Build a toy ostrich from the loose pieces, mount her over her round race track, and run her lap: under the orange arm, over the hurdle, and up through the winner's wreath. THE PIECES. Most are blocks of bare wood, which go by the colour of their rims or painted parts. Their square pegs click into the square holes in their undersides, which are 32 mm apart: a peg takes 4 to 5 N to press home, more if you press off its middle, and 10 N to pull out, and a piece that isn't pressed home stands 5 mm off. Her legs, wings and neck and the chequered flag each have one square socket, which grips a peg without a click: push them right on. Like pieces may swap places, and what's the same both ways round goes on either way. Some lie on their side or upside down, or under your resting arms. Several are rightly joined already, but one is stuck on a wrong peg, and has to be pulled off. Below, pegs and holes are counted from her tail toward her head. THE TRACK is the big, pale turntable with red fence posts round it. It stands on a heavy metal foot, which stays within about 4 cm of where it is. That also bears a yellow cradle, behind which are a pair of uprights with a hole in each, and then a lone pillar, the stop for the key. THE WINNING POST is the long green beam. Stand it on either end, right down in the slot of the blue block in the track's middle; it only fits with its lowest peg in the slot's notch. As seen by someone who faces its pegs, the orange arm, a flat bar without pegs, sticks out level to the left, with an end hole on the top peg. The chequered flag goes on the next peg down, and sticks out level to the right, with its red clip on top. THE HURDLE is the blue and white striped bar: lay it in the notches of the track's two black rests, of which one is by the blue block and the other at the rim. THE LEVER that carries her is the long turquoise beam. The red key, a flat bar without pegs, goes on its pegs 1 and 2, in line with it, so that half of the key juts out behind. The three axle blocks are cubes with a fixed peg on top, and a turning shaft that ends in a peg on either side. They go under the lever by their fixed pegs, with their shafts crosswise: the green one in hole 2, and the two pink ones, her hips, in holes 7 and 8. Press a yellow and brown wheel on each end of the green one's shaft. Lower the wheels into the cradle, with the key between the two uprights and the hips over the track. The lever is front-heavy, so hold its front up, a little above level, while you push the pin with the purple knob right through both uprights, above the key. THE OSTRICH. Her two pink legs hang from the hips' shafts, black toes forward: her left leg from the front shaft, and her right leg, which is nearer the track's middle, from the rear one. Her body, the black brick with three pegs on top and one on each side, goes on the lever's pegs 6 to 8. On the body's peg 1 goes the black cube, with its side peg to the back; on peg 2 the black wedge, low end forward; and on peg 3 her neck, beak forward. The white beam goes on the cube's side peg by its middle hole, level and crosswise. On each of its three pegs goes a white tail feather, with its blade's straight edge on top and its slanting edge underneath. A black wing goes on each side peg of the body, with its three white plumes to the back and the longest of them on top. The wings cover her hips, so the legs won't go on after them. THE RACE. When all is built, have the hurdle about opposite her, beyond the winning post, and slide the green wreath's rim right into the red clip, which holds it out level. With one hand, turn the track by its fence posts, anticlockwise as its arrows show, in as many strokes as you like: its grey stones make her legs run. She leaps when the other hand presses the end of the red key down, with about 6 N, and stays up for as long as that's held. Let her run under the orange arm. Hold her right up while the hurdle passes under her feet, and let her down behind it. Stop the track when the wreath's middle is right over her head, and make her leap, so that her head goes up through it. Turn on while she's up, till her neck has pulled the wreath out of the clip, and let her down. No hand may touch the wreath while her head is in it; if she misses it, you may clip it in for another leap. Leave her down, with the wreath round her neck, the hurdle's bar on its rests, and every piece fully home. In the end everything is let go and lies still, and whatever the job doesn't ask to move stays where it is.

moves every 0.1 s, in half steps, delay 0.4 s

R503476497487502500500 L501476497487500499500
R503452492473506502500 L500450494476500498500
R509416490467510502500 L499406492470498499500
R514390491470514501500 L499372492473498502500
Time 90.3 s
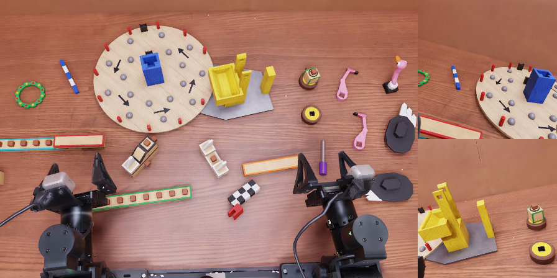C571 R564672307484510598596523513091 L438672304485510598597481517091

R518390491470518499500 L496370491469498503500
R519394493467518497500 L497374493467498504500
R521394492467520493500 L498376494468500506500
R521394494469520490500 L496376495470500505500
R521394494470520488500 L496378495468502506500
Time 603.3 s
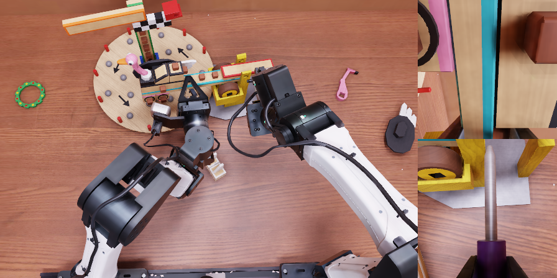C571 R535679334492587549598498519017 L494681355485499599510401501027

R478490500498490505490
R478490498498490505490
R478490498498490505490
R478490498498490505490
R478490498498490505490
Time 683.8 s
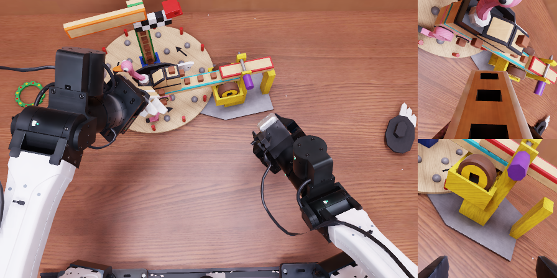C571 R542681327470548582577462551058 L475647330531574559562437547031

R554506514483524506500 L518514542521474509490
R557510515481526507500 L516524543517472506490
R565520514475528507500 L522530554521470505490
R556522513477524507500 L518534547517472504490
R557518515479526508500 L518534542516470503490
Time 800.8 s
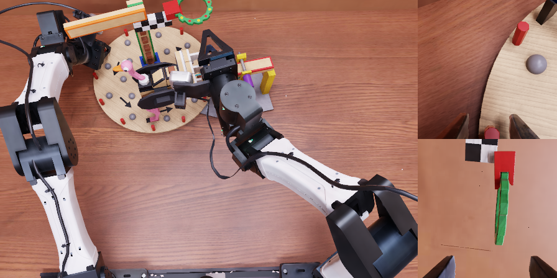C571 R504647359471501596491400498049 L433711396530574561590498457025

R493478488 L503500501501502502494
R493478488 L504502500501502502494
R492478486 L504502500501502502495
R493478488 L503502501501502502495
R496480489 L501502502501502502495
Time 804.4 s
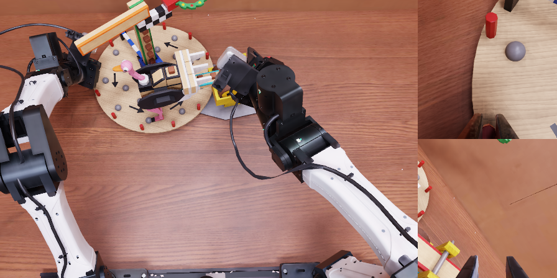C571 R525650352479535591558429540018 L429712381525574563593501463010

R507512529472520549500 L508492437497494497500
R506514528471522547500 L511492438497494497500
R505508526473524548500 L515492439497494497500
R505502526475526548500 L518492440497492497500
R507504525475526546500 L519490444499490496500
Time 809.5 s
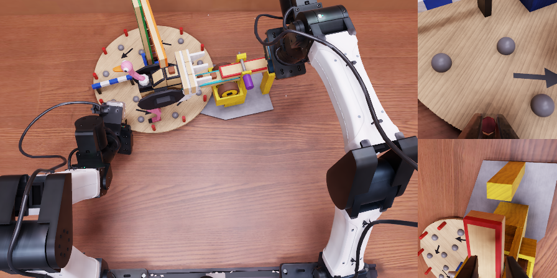C571 R539673361483594529522533408018 L450712341512563577599500484010

R502498506 L494502502501498502511
R502498506 L491516499497496503500
R502498506 L489518500495494504500
R500498506 L489520498495494504500
R500498504 L487520499495494504500
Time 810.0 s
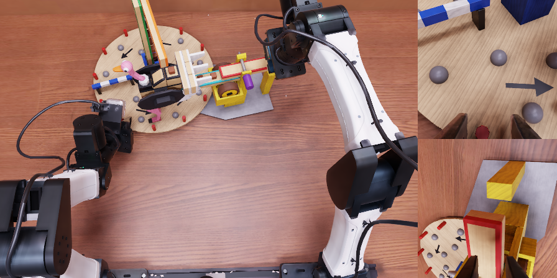C571 R539673361483594529522533408018 L452709342515560578598499482030

R500500504 L487520499495494504500
L487520499495494504500
L487520499495494504500
L487520499495494504500
L487520499495492504500
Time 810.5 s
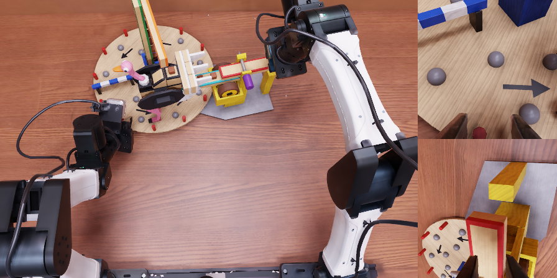C571 R540673362483594530522533408018 L452709342516560578598498481030

L485520499495492504500
L485520499496492506500
R500504500 L485520499496492506500
R500504500 L484520497494492507500
R500504500 L484522497493492505500
R500504500 L484520497493492505500
R500504500 L484520497493492505500
R500504500 L478494491501492504500
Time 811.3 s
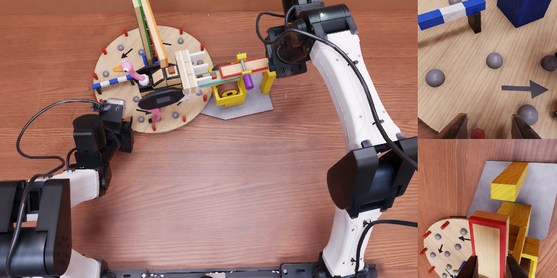C571 R540672362483594530522534408018 L452708342517560579598498481030

R500504500 L469466486508490503500
R500504500 L445438508508490503500
R500504500 L422428536504488505500
R500504500 L411452564497490508500
L418468582495496510500
L423496578488498509500
L442524552486498508500
L448524556488498507500
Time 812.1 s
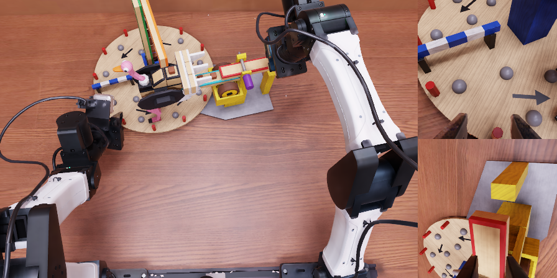C571 R540672362483594530522534409018 L445696345514557581599497484030

L449520568489500506500
L440516585490498508500
L449520562492498507500
L462526563492498507500
L470532573491498505500
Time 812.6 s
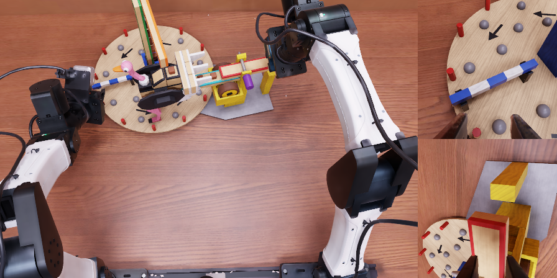C571 R540673362483594530522534408018 L436693357516561578598497483030

L472536590491498505500
L473538566491498505500
L480542567492498507500
L486544576492498507500
L490546587492498507500
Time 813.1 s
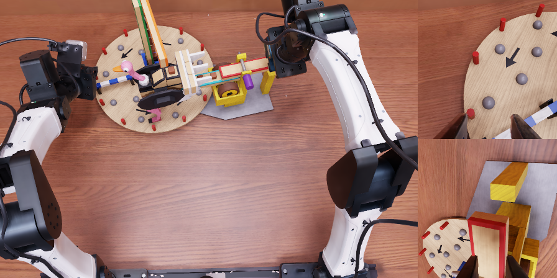C571 R540673362483594530522534408018 L431692372516562576598497481030

L491550566492498507500
L488554554490496508500
L488558547488494507500
L487560545488494509500
L487562539488494509500
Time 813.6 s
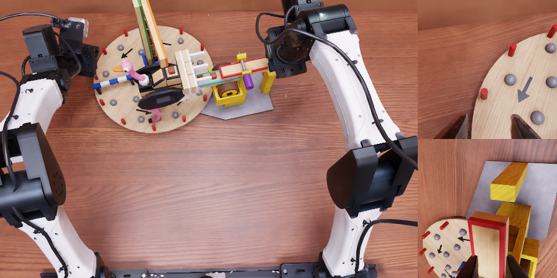C571 R540673362483594530522534408018 L432693386519563576598497479030

L484560532490492508500
L480558527491492510500
L482558522488492509500
L486560518488492509500
L487562518488492509500
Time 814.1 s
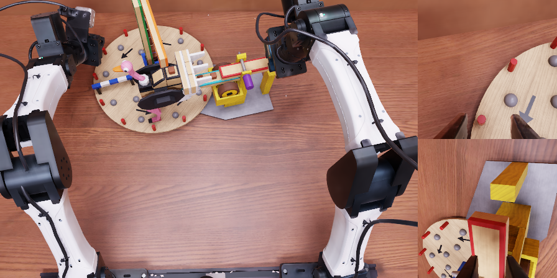C571 R540673362483594530522534408018 L433695393520564574597496477030

L489564515486492509500
L485562512486490509500
L481556512491490510500
L478552508491490510500
L476552509491490510500
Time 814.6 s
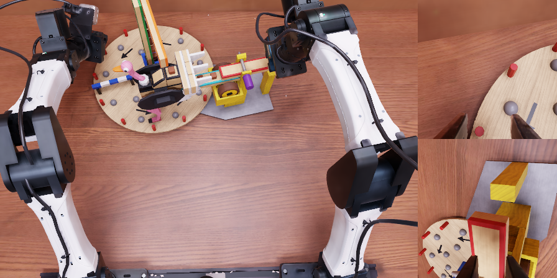C571 R540673362483594530522534408018 L435697395520566572597496476030

L476552509493490509500
L478550508492490507500
L478552508492492507500
L478552508492492507500
L478552508492490507500
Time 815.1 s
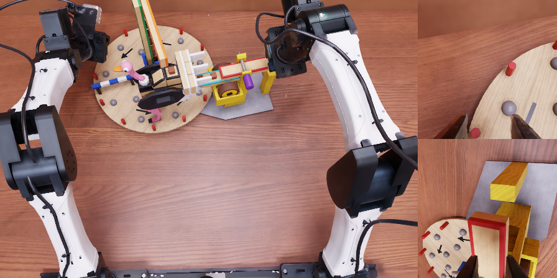C571 R540673362483594530522534408018 L435698395520567572597497476030

L478552508492492507500
L478552508492492507500
L478552508492492507500
L478552508492490507500
L478552508492492507500
L481546505492492507500
L483536506494492507500
L483532506494494507500
L483532506494494507500
L485532506494494507500
L484536504494494507500
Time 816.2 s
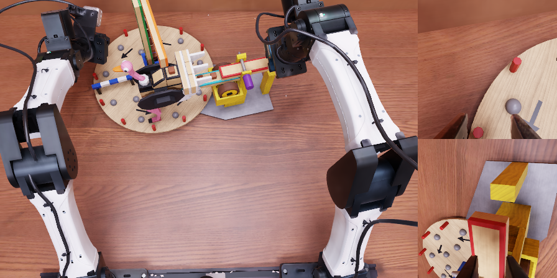C571 R540673362483594530522534408018 L435700395518568571597497478030

L484538502493494505500
L485538501493494505500
L485538501493494505500
L485538501493494505500
L485538501493494505500
L500500500500500500500
L500500500
L500494500
L500494500
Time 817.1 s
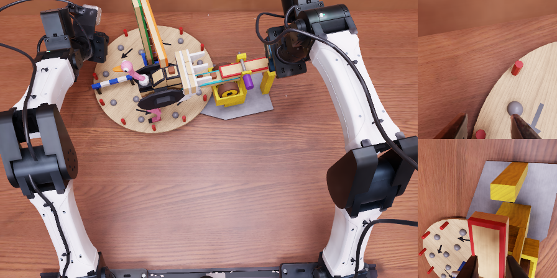C571 R540673362483594530522534408018 L434700396518568571598498478030

L498510501498500501500
L494526502495498504500
L494524502
L493536503493498505500
L493538505493498505500
L493536505493498505500
L494530502493498505500
L497524503495498504500
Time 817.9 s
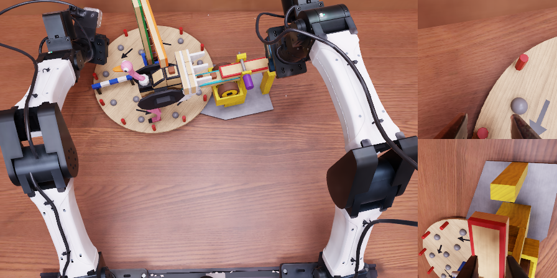C571 R540673362483594530522534408018 L434704396517570570598498479030

L497522503496500506500
L499524503495500504500
L499526503493500505500
L499528503493500505500
L497520503
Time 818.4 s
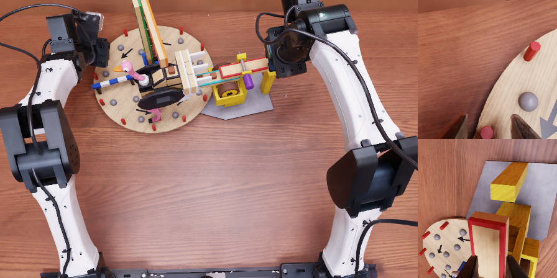C571 R540673362483594530522534408018 L433708396515572568598498480030

L496514501
L498510501
L498508501
L496508501
L498508501
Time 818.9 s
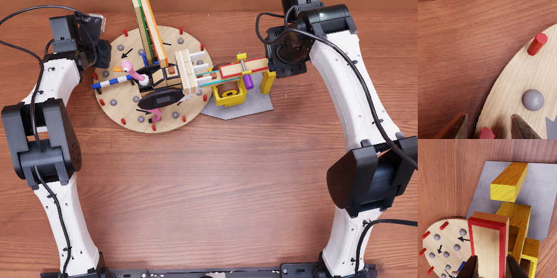C571 R540673362483594530522534408018 L433711396515573566598498480030

L498508501
L496508501
L498508501
L498508501
L498508501
L498508501
L498508501
L499508503
L498508501
L500506500
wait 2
L500506500500500500495
L500508500500500500495
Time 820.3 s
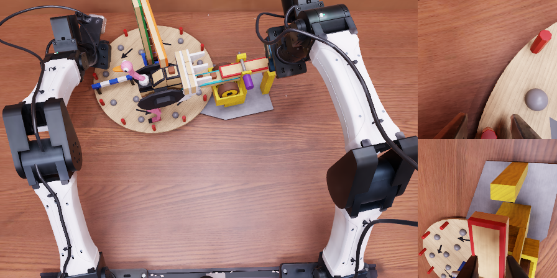C571 R540673362483594530522534408018 L433712396514574566598499480030

L500504500500500500494
L502500499500500500494
L502498499500500500494
L500498500500500500494
L500498500500500500494
L500498500500500500494
